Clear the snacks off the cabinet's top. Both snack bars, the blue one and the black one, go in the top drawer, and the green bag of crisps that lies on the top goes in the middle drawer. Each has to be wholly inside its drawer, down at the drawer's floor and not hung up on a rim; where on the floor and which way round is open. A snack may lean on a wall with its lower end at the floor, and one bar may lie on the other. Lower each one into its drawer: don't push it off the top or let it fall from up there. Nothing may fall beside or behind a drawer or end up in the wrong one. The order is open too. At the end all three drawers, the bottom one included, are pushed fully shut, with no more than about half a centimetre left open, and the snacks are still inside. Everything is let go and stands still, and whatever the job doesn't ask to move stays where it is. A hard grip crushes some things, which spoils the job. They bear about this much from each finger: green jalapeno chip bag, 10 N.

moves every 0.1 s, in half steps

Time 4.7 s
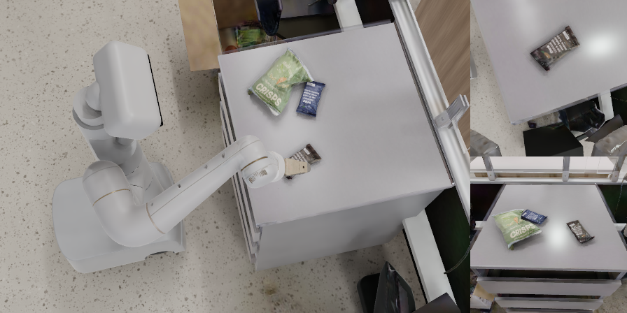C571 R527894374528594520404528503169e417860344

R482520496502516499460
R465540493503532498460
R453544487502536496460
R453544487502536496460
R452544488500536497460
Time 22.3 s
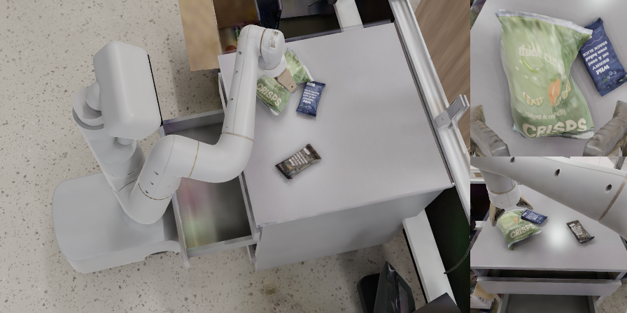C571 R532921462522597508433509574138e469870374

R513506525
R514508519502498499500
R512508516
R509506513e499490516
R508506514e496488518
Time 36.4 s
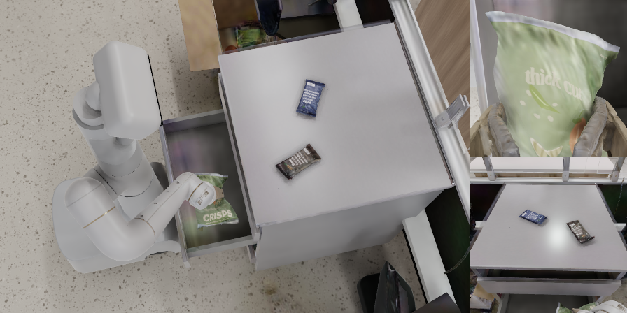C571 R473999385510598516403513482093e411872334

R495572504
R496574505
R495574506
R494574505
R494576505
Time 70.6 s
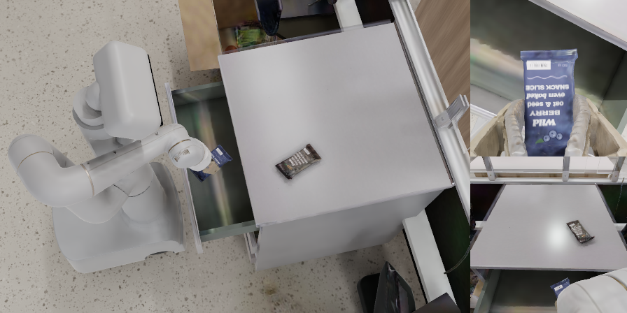C571 R478949398528595513440507580053e369860365

R503574515
R503574518
R500544510
R501546509
R505562511
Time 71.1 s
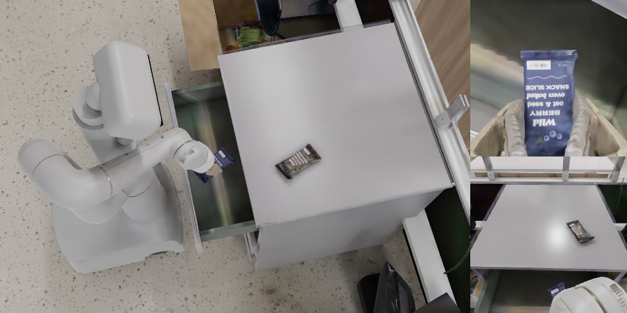C571 R480963401528595512441507580053e379859362

R502570513
R504570509
R506574508
R504564505
R504564505
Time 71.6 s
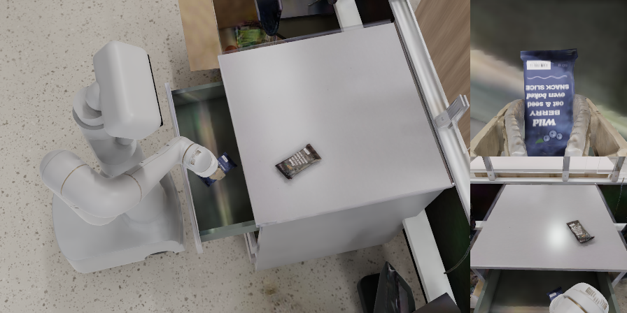C571 R482980402528595512441507580053e396859355

R505564504
R502560506
R499536506
R498530504
R502530503
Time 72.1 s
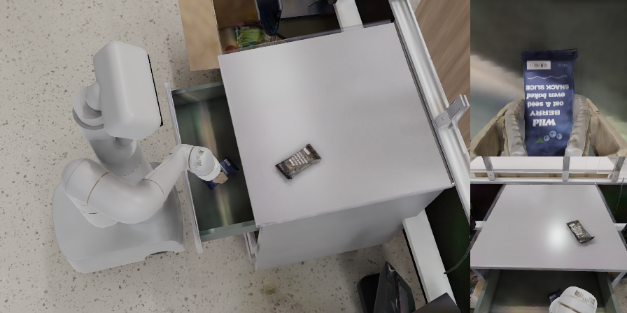C571 R484991403527595512441507580053e411861351

R500530503
R498526504
R498522501
R500518503
R498514501
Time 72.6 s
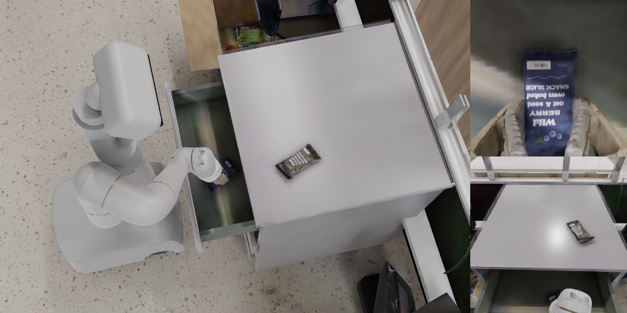C571 R485996403527595512440507580053e419862349

R498514501
R498514501
R498514501
R497510500
R497506500
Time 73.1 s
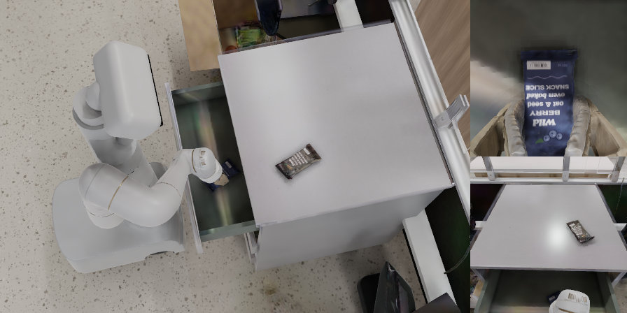C571 R485998403527595512440506580053e422863348

R497504500e501506492
R497504500
hold
hold
hold
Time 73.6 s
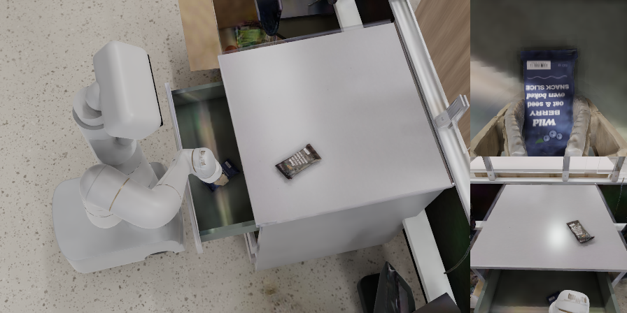C571 R485999403527596512440506580053e423864348

hold
hold
hold
hold
hold
R500498500500502500540
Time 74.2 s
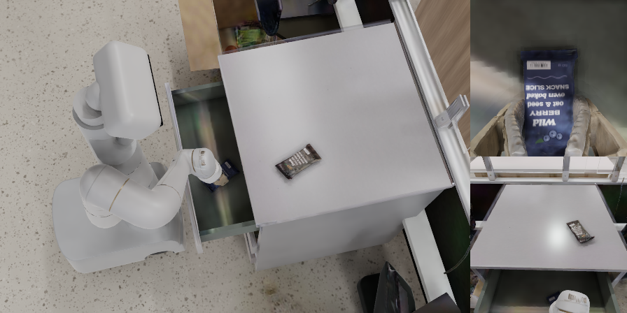C571 R484999403527596512440506580058e423864348

R501498502500502500540
R501500502500500500531
R500500500500500500512
hold
hold
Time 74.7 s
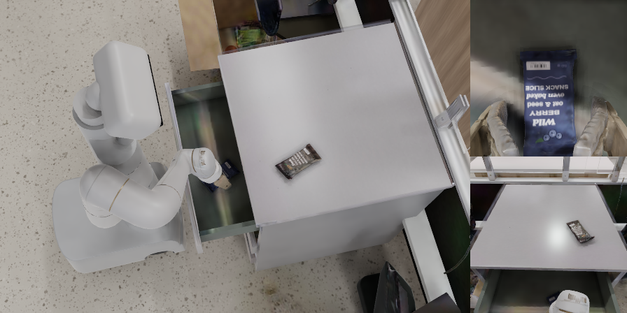C571 R484999403527596512440506580095e420864348

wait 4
R498468501
R498436501
R498404497
R491390491
R490382490
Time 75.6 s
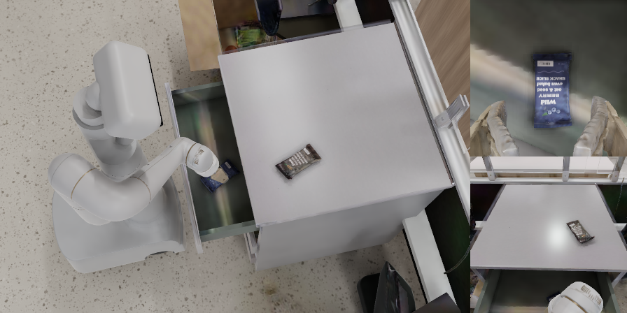C571 R481979404525596513439505579095e398860354

R490382490
R491382491499504498500
R493384493498504501500
R496384495
R498384497500502500500e447502533
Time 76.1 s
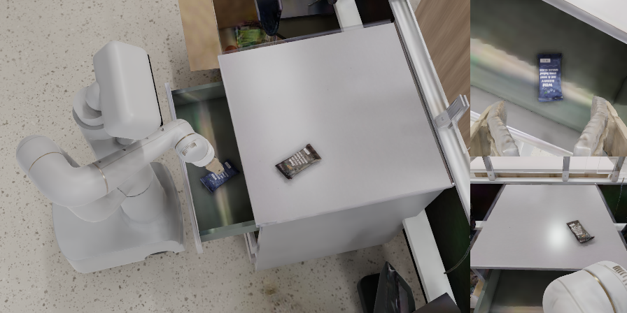C571 R478950403523597512440505580095e377859364

R514386495500504503500e487500512
R531390492501504504500
R563416491502502506500
R587434491501502504500
R585466498502500506500
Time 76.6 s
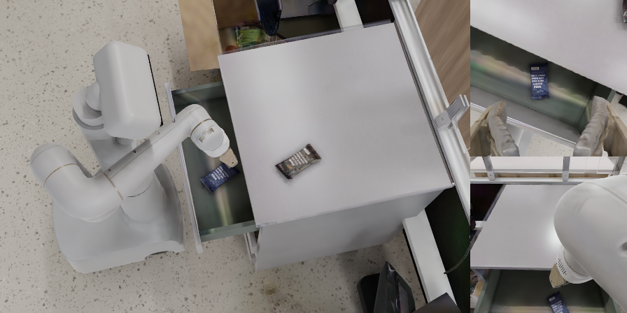C571 R491926400520597509442504581095e388859357

R576486499502500506500
R572494497
R549498499
R548502498502500503500
R563498494
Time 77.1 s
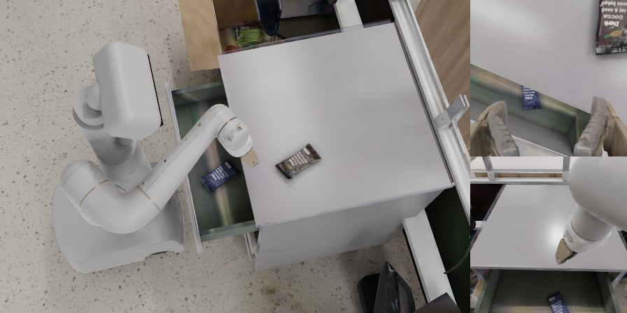C571 R507924399518598510442503581095e409862347

R574502496501500504500
R547502500
R547504500
R563500494500502503500
R574502496
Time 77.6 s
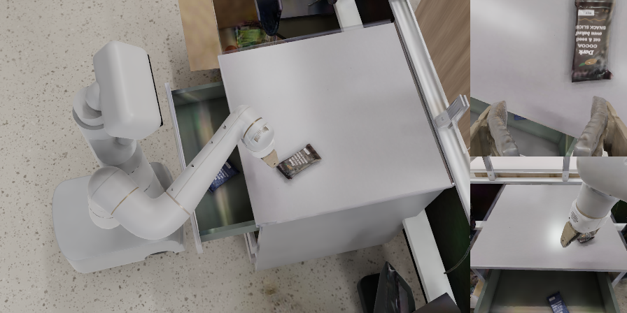C571 R522924398516598509442502582095e428866344

R549504499
R549506499501500504500
R563502494
R569508497500500503500
R548506498
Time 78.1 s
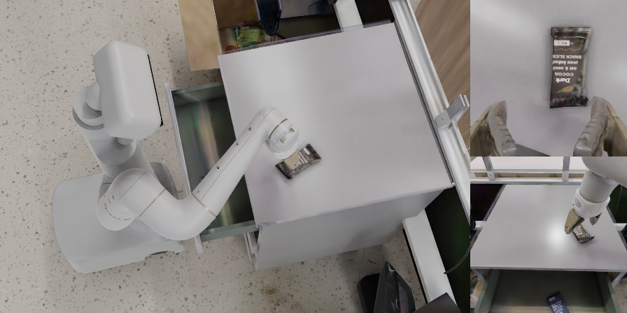C571 R537924398514599509443501582095e443870344

R536516499e533500515
R532522497500500503500e525496514
R528520497
R523516501
R519514499
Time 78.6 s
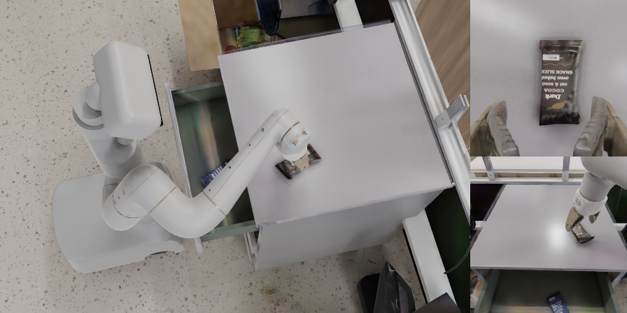C571 R543928397513599509443500582095e450870346

R516512498
R513510498
R512508499
R512508499e505492511
R512508499e505490514
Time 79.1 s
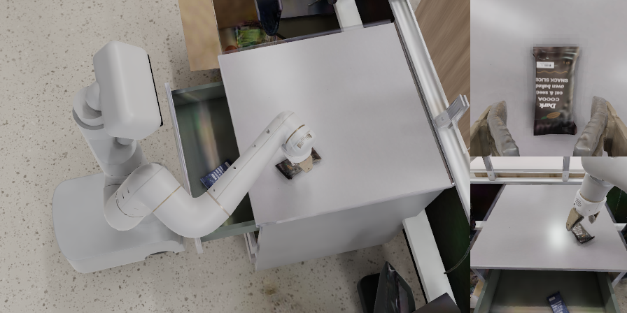C571 R547931397512599509443499582095e452871347

R509504499
R506502498
hold
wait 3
R502516499
R500530500
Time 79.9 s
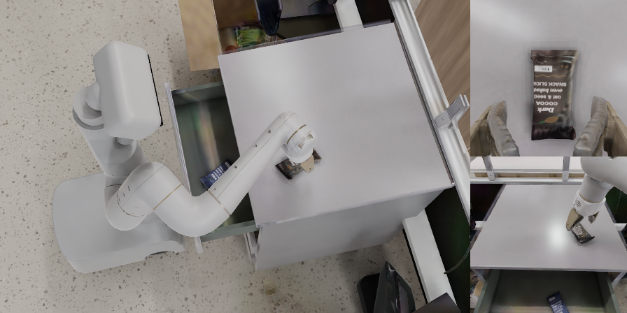C571 R548933397513599509443500582095e453870348

R499532498
R499518498
R499516498
R499516498
R499516498
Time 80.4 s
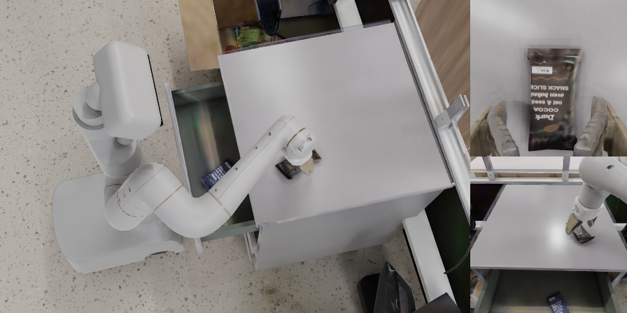C571 R548937397513599509442500582095e453871347

R499514498
R499514498
R499512498e497494507
R497512500e497492507
R497506500
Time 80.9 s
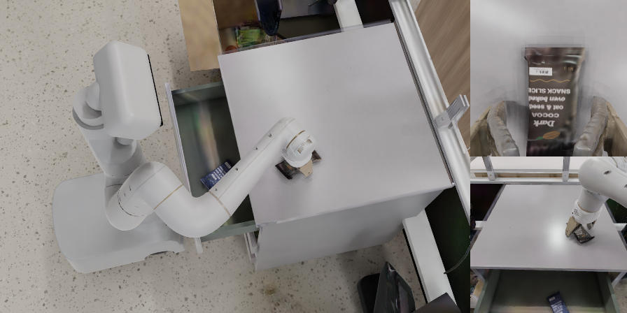C571 R548941397513599509443500582095e453870348

hold
hold
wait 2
R500500500500500500492
R500500500500500500492
R500500500500500500484
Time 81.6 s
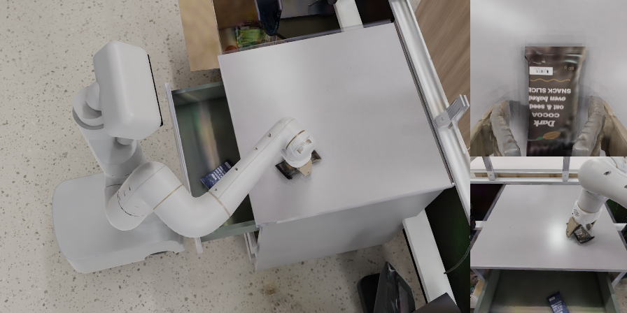C571 R548941397513599509443500582085e453870348

R500500500500500500484
R500500500500500500484
R500500500500500500484
R500500500500500500484
R500500500500500500484
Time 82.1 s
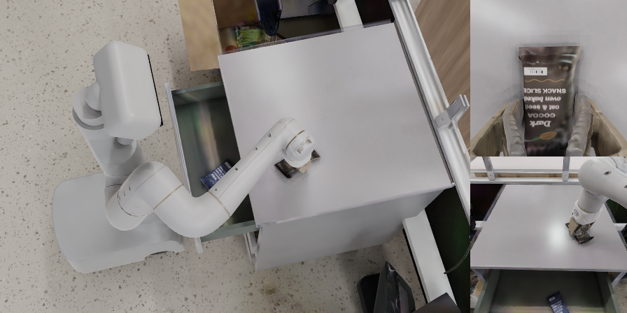C571 R548941397513599509443500582056e453870348

R500500500500500500484
R500500500500500500484
R500500500500500500484
R500500500500500500492
R500500500500500500492
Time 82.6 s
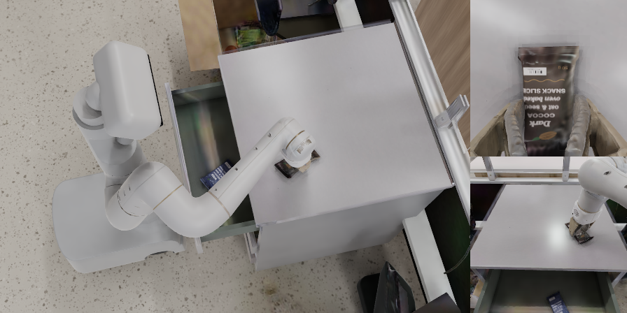C571 R548941397513599509443500582054e453870348

R500500500500500500492
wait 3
R499480498
R499462498
R494442495
R486434488
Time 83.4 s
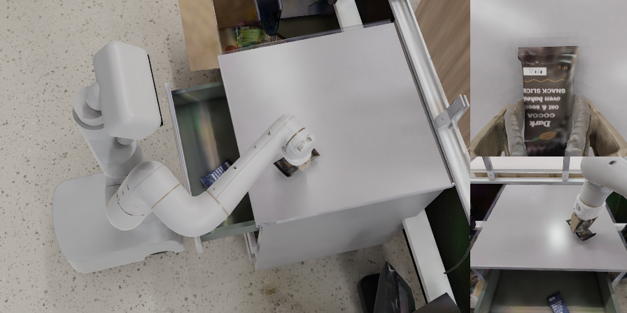C571 R546933396512599509443500582054e451869348

R491456491
R499484498
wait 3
R494498495e493500497
R475494479503502500490e471494487
R448488459504504499490e435488475
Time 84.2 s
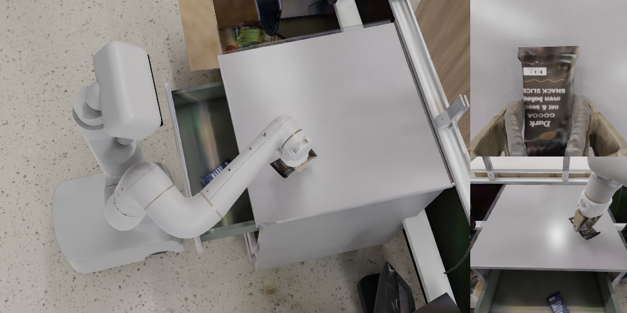C571 R542929392512599510443499582054e444868346

R422480440506506498490e400482471
R400476434506508498490e372478474
R383476434503510498490e352478486
R371480441502512496490e338478504
R366486451499512496490e331478526
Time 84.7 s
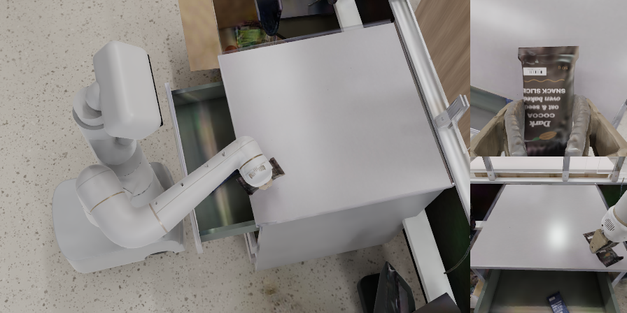C571 R514925378514598514449495586054e412863344

R366494461496514498490e338480548
R374504475494514499490e350484566
R387508483494514499490e367490579
R401516493494514502490e389494585
R419520497494514502490e417494580
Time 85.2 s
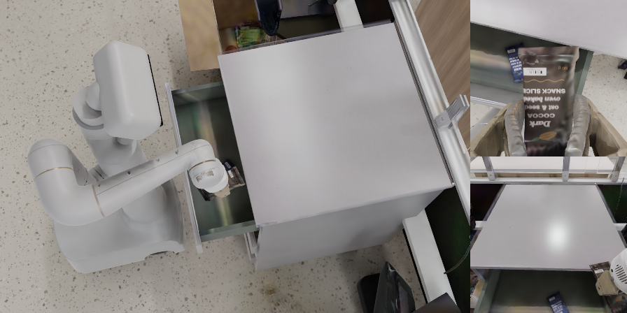C571 R485928373515599509459498591054e380859359

R441518501497510502490e441494565
R466508500496506501490e466498542
R487504499e486500518
hold
hold
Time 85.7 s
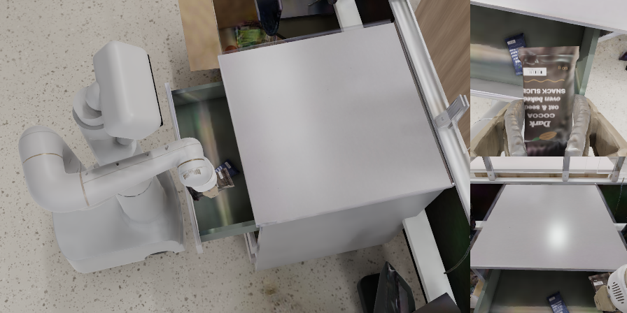C571 R479929373514599506463500593054e373859367

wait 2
R504530502
R510560503
R508572501
R507572503
R508572504
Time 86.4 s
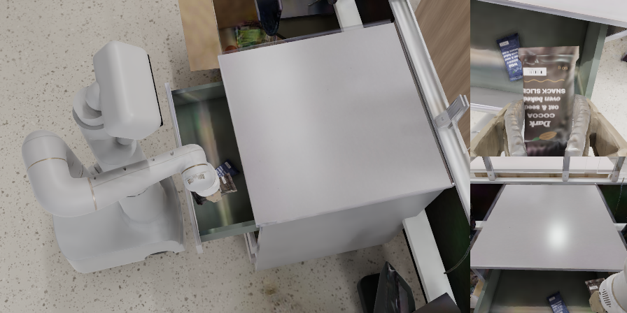C571 R481944374515599506463500593054e377859364

R509570506
R509570506
R509572506
R509570506
R508570504
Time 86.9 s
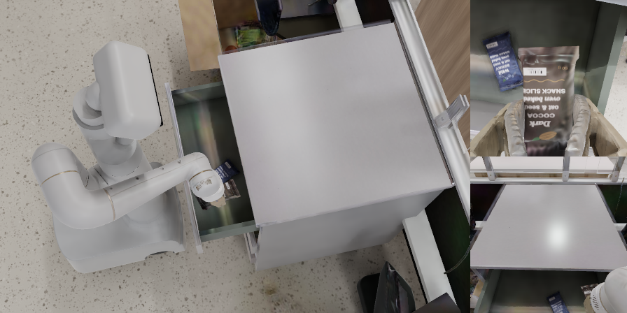C571 R484962374515599505464500593054e385861355

R506574505
R505566506
R505564506
R505570504
R501558504
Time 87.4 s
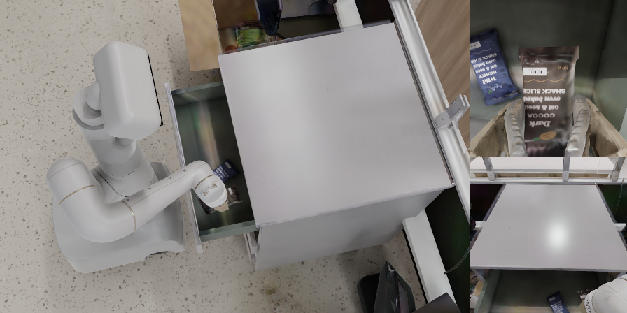C571 R486979374515599506463500593054e397863346

R501558504
R505560504
R502558503
R500534503
R498526501
